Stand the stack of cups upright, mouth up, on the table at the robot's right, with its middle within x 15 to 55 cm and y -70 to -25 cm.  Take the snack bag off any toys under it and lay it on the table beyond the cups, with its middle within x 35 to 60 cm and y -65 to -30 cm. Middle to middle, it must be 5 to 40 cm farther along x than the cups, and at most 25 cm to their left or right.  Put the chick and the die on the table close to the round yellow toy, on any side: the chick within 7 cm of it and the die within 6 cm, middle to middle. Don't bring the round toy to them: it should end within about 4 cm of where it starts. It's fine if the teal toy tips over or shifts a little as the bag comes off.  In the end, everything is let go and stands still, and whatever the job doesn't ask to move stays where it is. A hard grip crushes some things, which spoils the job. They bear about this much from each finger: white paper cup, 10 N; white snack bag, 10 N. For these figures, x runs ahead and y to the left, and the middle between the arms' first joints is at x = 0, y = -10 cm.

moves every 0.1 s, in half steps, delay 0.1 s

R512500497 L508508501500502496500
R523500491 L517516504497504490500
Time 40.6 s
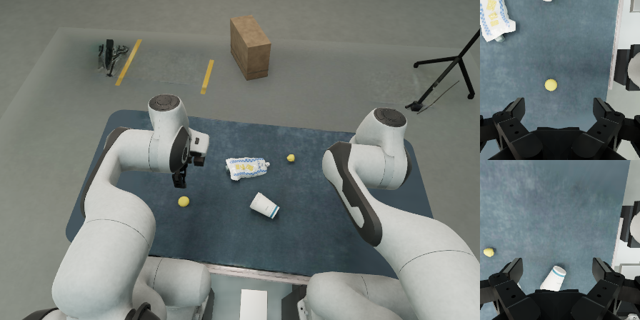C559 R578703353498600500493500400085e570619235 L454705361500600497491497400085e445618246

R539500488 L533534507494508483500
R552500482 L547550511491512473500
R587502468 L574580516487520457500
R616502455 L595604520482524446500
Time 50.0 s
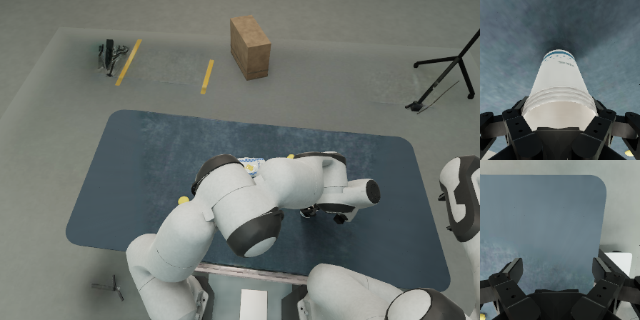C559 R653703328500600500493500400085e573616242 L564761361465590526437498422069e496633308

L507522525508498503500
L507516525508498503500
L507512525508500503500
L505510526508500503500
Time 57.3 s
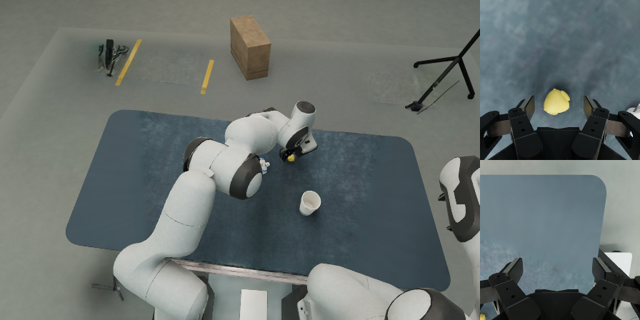C559 R653703328500600500493500400085e573616242 L556776421500600498411500454062e486658343

L501508508504506502500
L503502510504506502500
L503502510504504500460
L503502510504504500460
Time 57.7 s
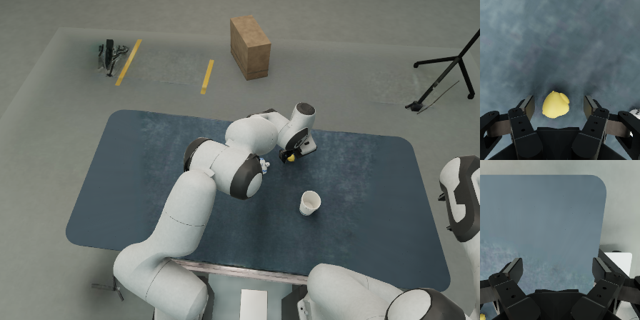C559 R653703328500600500493500400085e573616242 L556776421500600499411500455059e486658343

L501504508502504500460
L501504506500502500460
L501504506500500500460
L500506504500500500468
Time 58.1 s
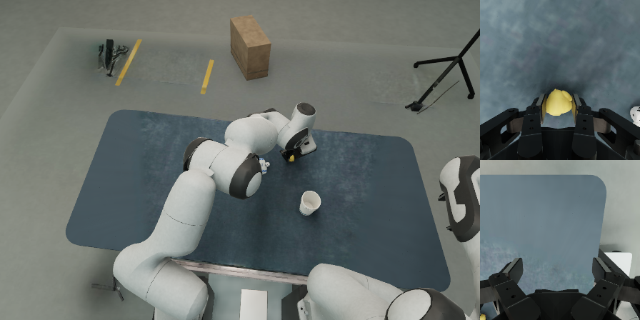C559 R653703328500600500493500400085e573616242 L557776422500600500410500456032e486658343

L496486498500498500468
L491464495500496500468
L479422488500492500490
L466380480500488502490
L429358457498482502490
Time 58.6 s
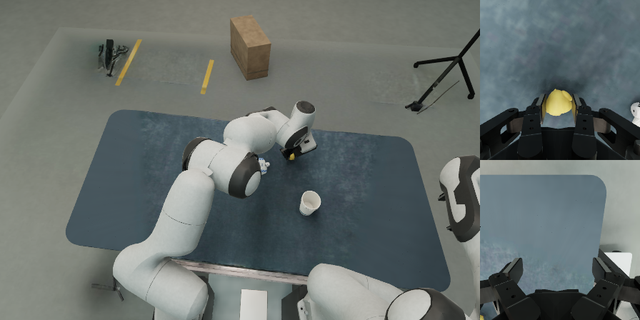C559 R653703328500600500493500400085e573616242 L557772424502600501411502455032e484655342

L394352429496476504490
L357384401494472505490
L332420381492470505490
L319454369492470503490
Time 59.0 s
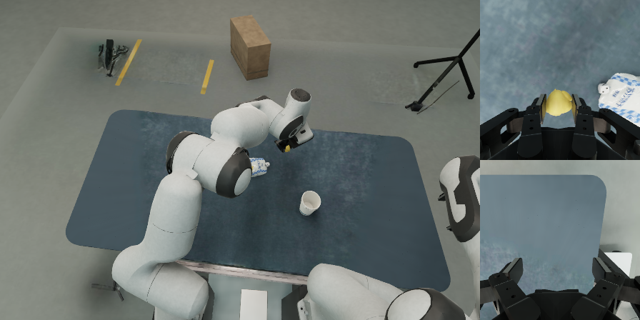C559 R653703328500600500493500400085e573616242 L543754420500600502415501448032e476641335

L317476367496470500490
L317486369498470498490
L319486371498468498490
L319482373500470498490
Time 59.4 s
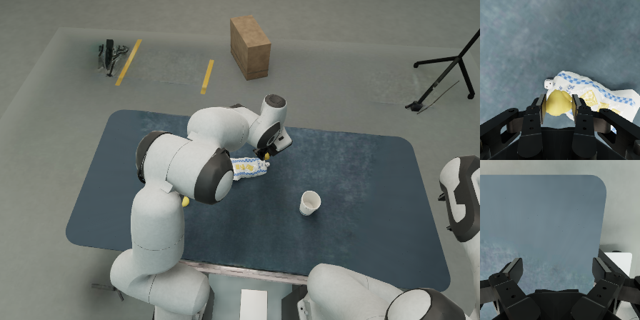C559 R653703328500600500493500400085e573616242 L519754407500600500421499439032e466627324

L320478377500470498490
L322478378502472498490
L324478380502472498490
L326478380502472498490
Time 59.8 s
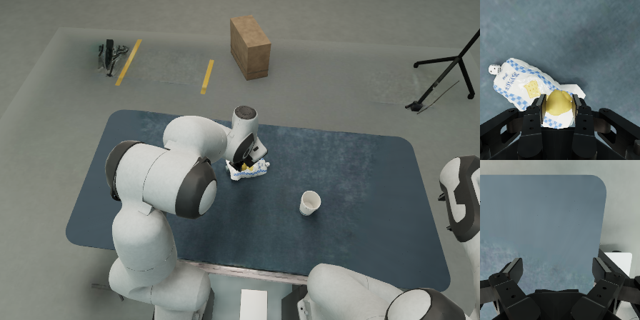C559 R653703328500600500493500400085e573616242 L495754395499600499429499429032e458618312

L328480382502474498490
L332482381504474498490
L335486383504474496490
L353522391504476496490
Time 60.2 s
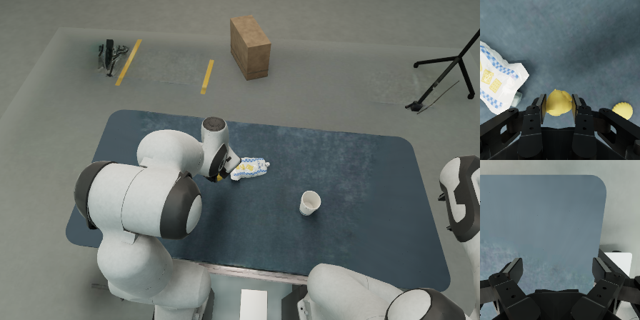C559 R653703328500600500493500400085e573616242 L470753382498600498437497422032e452614300

L372556399504480496490
L411588417504484496490
L439606434502490496490
L465596455500492496490
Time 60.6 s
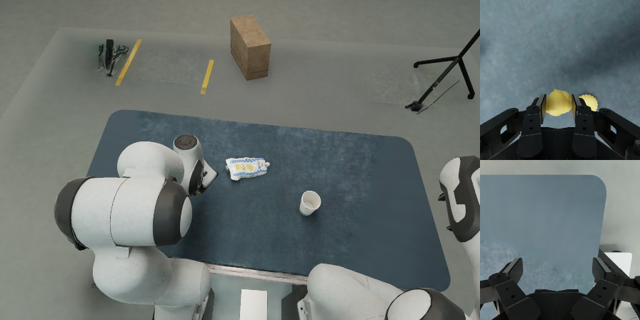C559 R653703328500600500493500400085e573616242 L454763372499600501442500418032e449613299

L479582470498494498490
L486564481498494498490
L489552487
L487532491
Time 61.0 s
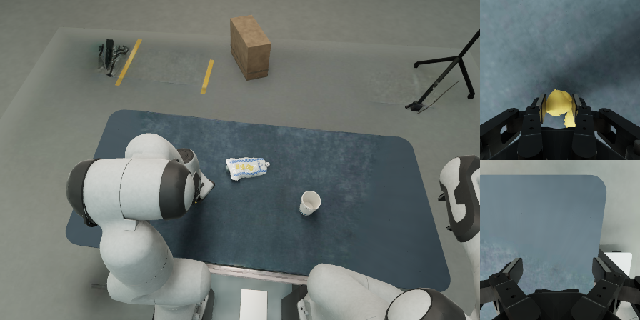C559 R653703328500600500493500400085e573616242 L453774369500600500442500418032e449616309

L487518491
L487508491
L485502492
L485500492
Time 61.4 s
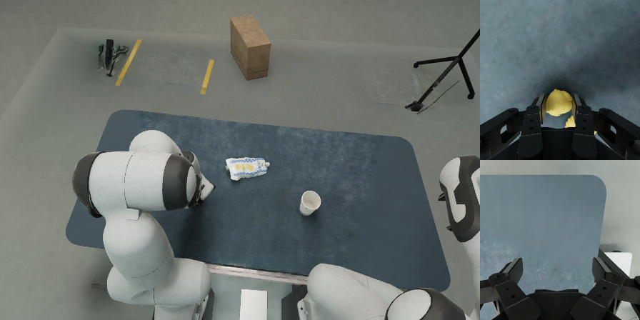C559 R653703328500600500493500400085e573616242 L453776369500600500442500418032e449618313

L485500492
L485500492
L487500491
L495500488
L503500490
L505500489
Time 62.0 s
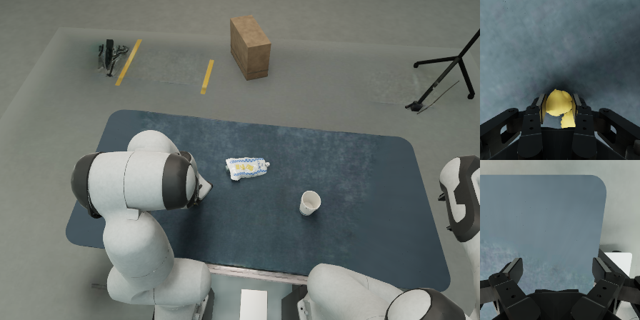C559 R653703328500600500493500400085e573616242 L451776370500600500445500417032e449618313

L505500489
L505500489
L505500489
L505500489
L505500489
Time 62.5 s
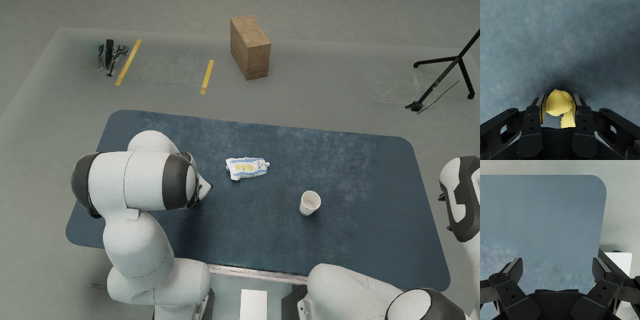C559 R653703328500600500493500400085e573616242 L451776369500600501445501417032e449618312

L505500491
L504500496
hold
hold
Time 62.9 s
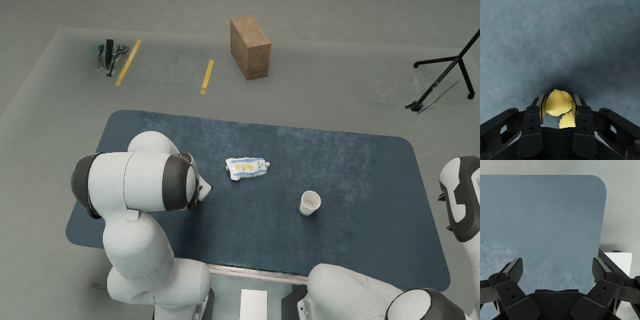C559 R653703328500600500493500400085e573616242 L451776368500600500444501417032e449617312

hold
L502500500498500500522
L502500500498500500522
L502500500498500500522
L501498506500500500516
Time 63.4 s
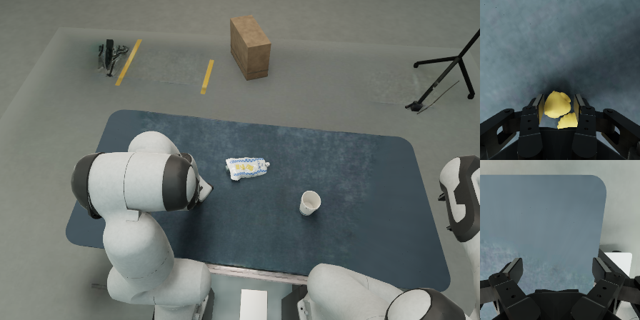C559 R653703328500600500493500400085e573616242 L452776366500600499444499417048e449617312

L498470514504498500506
L496446517
L508400521504486500500
L521360528504476500500
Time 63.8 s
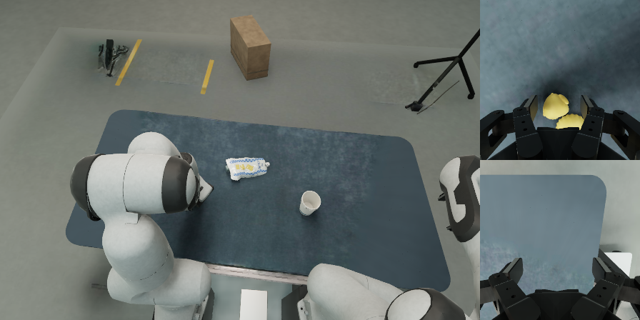C559 R653703328500600500493500400085e573616242 L452773367500600498445498417054e449616307

L561356548504454502482
L598368566506438501482
L631412580506428501485
L648454589504426502494
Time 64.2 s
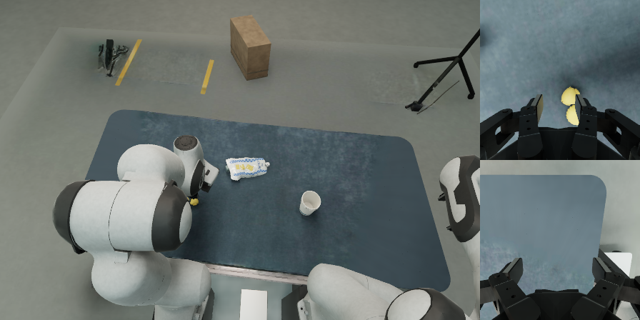C559 R653703328500600500493500400085e573616242 L463754374500600500468500405036e451612294

L655486596500424500500
L654506604498422500500
L653516612496422500500
L652520618496422502500
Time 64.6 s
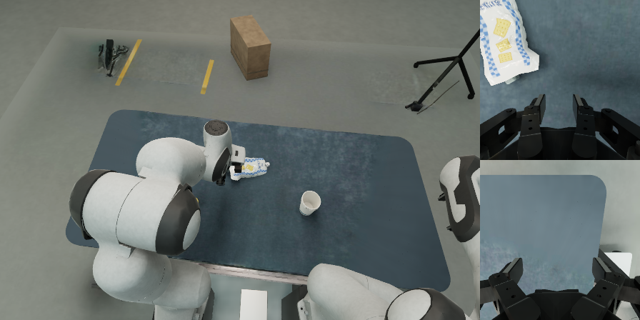C559 R653703328500600500493500400085e573616242 L487750385501600501505501400036e455614300

L652520622498422502500
L652520624498422502500
L646534619498432504500
L635548618498440504500
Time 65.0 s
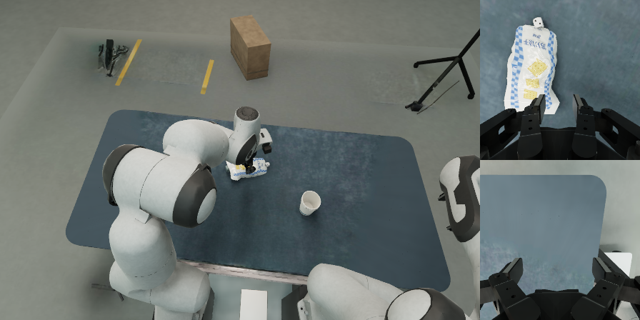C559 R653703328500600500493500400085e573616242 L511751398502600500541499409036e462620314

L601562602500458504500
L572572587501472506500
L533560567503484506500
L510538551503490506500
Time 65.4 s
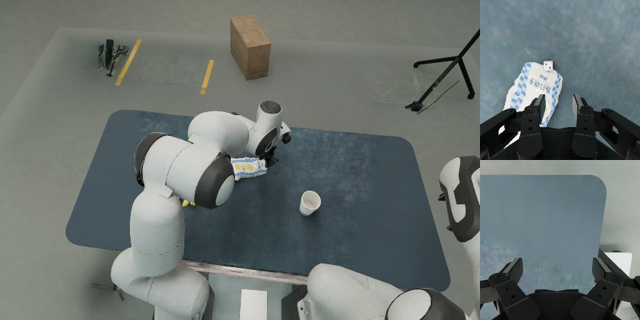C559 R653703328500600500493500400085e573616242 L526759406502600498555497417036e469628325

L497518543505494506500
L492504535504496504500
L491498531504496504500
L491500527504496504500
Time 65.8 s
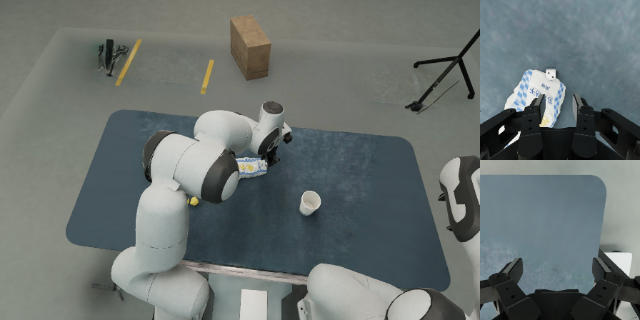C559 R653703328500600500493500400085e573616242 L526761408502600498557498418036e471631329

L492502523504498504500
L496506515
L497506508
L498504502
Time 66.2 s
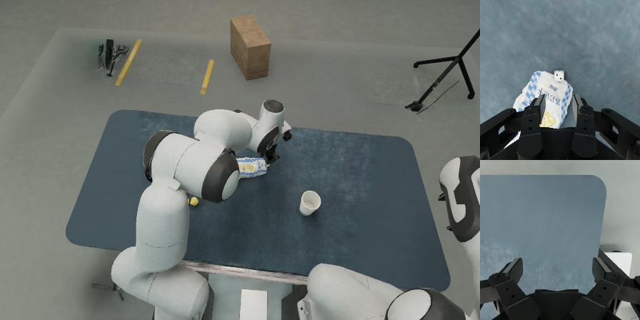C559 R653703328500600500493500400085e573616242 L525761411500600500557500418036e471632329

L500502500
hold
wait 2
L508508503495500509494
L517518508488500515494
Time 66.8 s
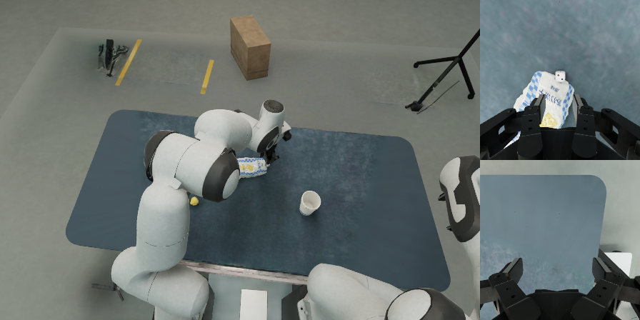C559 R653703328500600500493500400085e573616242 L525761411499600500557500418034e472634331

L530534515481500526500
L543546524477502533500
L545558525479502530500
L541564528484502524500
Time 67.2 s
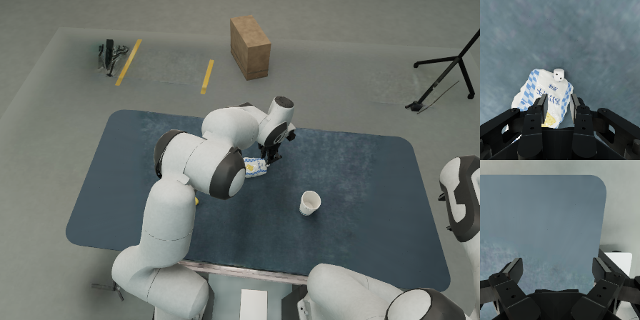C559 R653703328500600500493500400085e573616242 L527764412485598489557499418029e476640335

L529566523492500515500
L516560518495500509500
L507546513
L505534510
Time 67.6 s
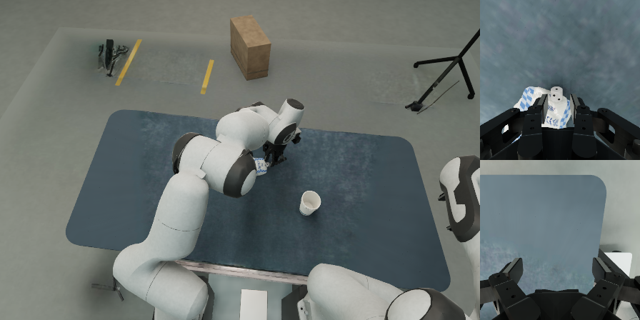C559 R653703328500600500493500400085e573616242 L530774414480597485557499418029e482650341

L505516506
L506506503
L506500501
L506498501
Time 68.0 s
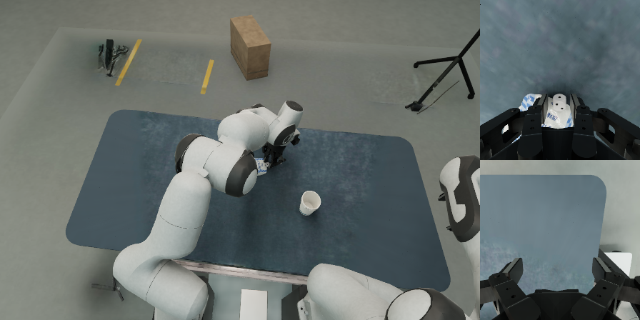C559 R653703328500600500493500400085e573616242 L530776415480597484558499418029e482653342

L506498499
L506500497
L506500497500502502470
L504500498500502502470
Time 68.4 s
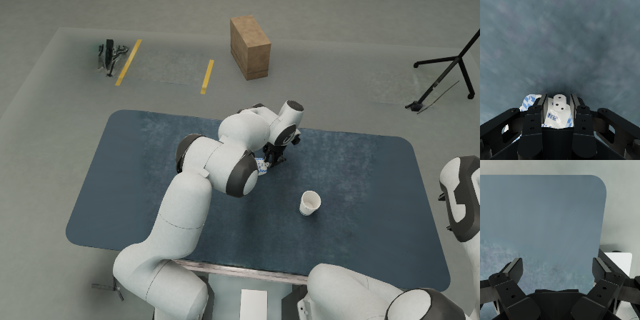C559 R653703328500600500493500400085e573616242 L531776415479597485557500418027e483653342

L502500500500500502473
L500502500500500500483
L494480499500496500485
L488460497500492498485
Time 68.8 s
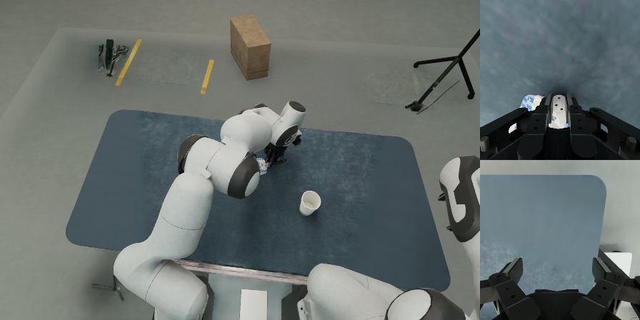C559 R653703328500600500493500400085e573616242 L531776415478596485557500418015e484652341

L473418489500484498485
L457378478500478498490
L421362460498466496490
L387364442498460496490
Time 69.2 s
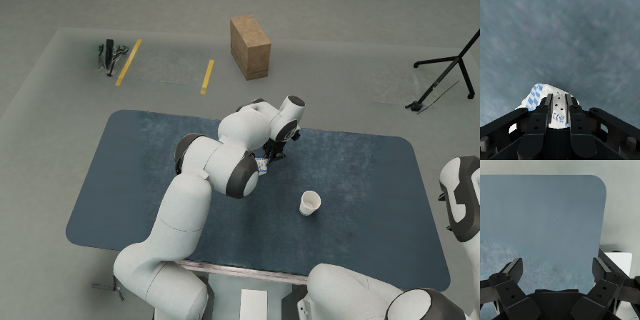C559 R653703328500600500493500400085e573616242 L527765416478596485563502423015e480647338

L353402421498454496490
L331438408497452494490
L326470398497452494490
L328490398501452494490
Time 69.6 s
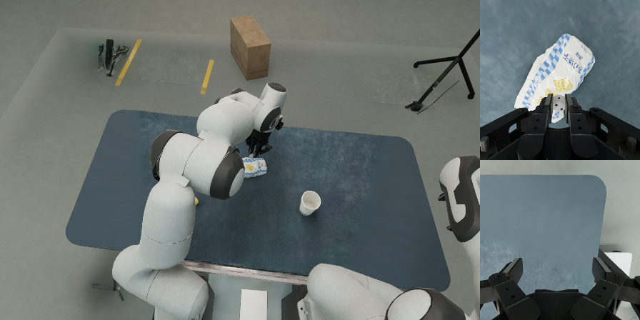C559 R653703328500600500493500400085e573616242 L505753410481596478579502439015e471633330

L334496399503452494490
L338496401505452491490
L343492402505452491490
L343490406507452491490
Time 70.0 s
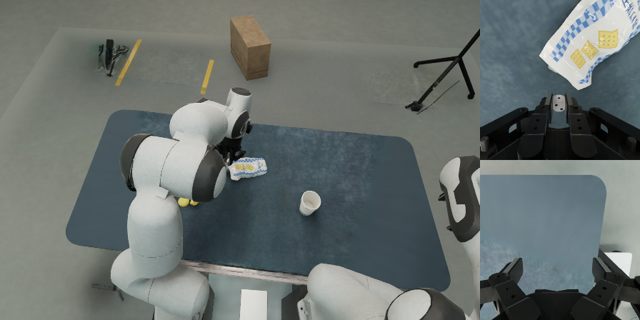C559 R653703328500600500493500400085e573616242 L479754400486595474591502458015e461624323

L345488408507452493490
L347490410507452493490
L362522414507458493490
L377552421509464493490
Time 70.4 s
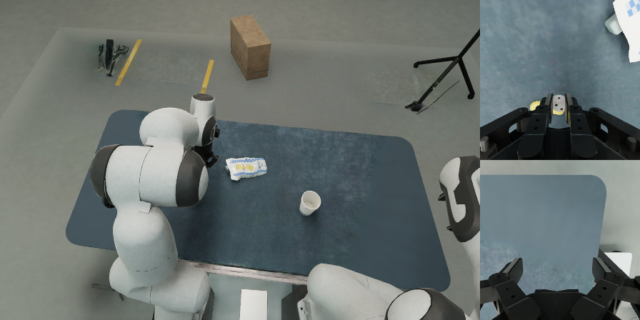C559 R653703328500600500493500400085e573616242 L453753390492595471598502480015e453620316

L415586435507476493490
L448606447505486493490
L478598466505496493490
L494586481505500493490
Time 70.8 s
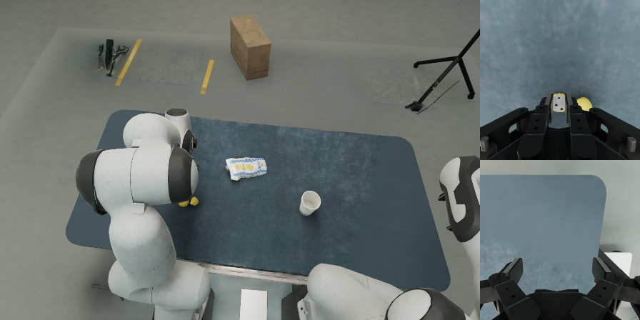C559 R653703328500600500493500400085e573616242 L440765383495596472600502491015e450620317

L503568490506500495490
L503556494505500493490
L505536493505502493490
L508520495505502493490
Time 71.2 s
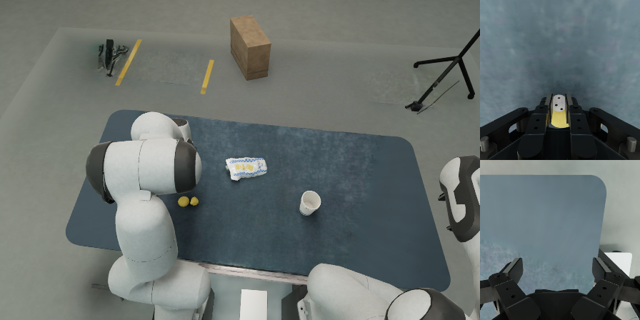C559 R653703328500600500493500400085e573616242 L440774382495596472600503491015e450623323

L508510497505502493490
L508504497505500493490
L508504497505500493490
L508504497505500493490
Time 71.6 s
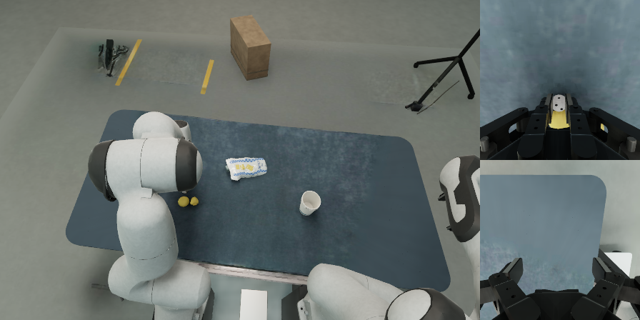C559 R653703328500600500493500400085e573616242 L440775382495596473600502491015e450624324

L506504495504502496490
L503504492
L501502492
L501500494
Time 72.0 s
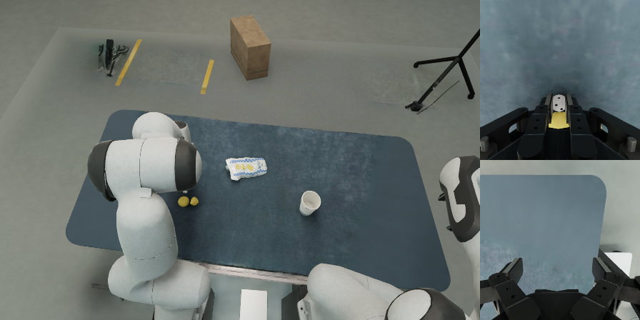C559 R653703328500600500493500400085e573616242 L440776382497597474600501490015e450624324

L502498496
L502498496
L502498496
L502498496
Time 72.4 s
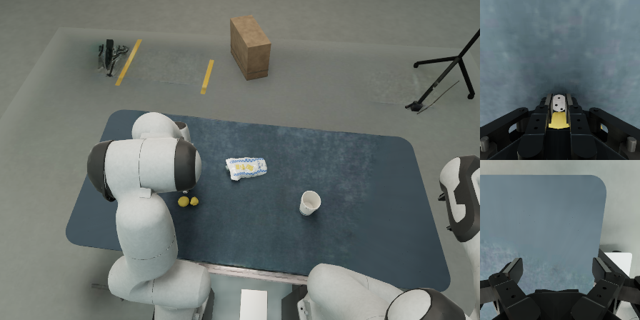C559 R653703328500600500493500400085e573616242 L440776382497597474600500490015e450624324

L502498496
L502498496
hold
hold
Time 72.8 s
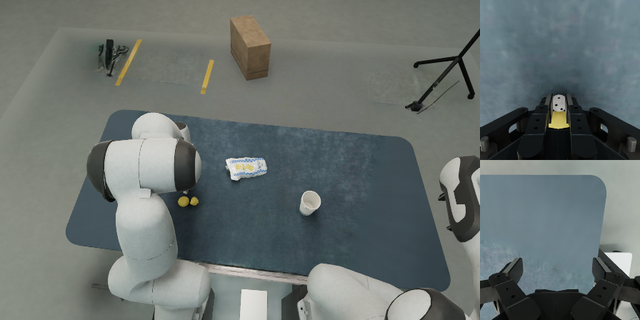C559 R653703328500600500493500400085e573616242 L441776381497597474600500490015e450624324

hold
hold
hold
L498498502500500500520
L498498502500500500520
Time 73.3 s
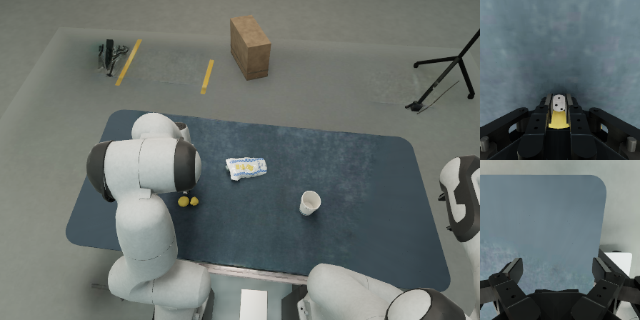C559 R653703328500600500493500400085e573616242 L441776381497597474600500490015e450624324

L498498502500500500520
L498498502500500500512
L498474502
L498450502
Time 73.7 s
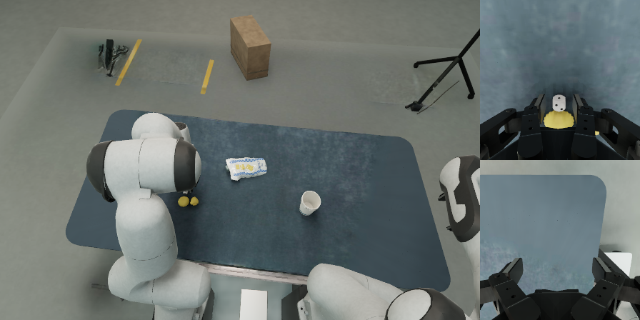C559 R653703328500600500493500400085e573616242 L441775381497597474600500490035e450623322

L513406509502512498500
L527370511504526496500
L555380524507552493520
L578402534511574493520
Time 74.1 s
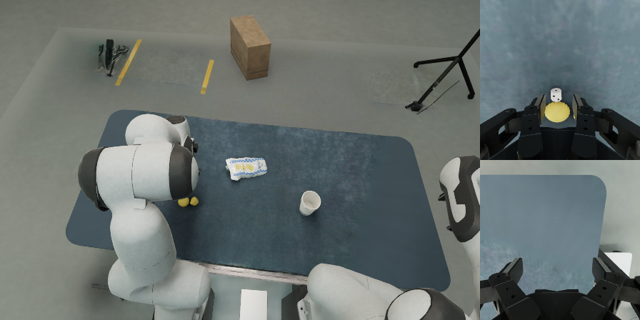C559 R653703328500600500493500400085e573616242 L444762385498597478598497481038e450619315

L595448538513588493518
L601486539513594493509
L597510544513596493500
L594522552515596490500
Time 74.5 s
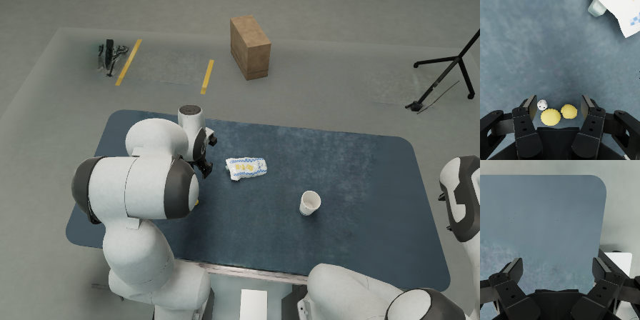C559 R653703328500600500493500400085e573616242 L460754391497599488580495440056e451616309

L586526555515592492500
L583528557515588492500
L566526549512568495500
L551524543508552495500
